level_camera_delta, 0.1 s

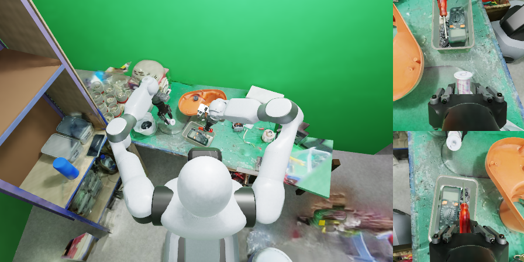R 41 1197 744, -19 96 22, 39 -13 91, 23. L -180 1213 813, 27 95 -15, -49 0 -87, 39. Camera 1310, -1 85 52, 100 1 0

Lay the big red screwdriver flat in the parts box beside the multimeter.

R499498502501500500477 L500500500500500500461
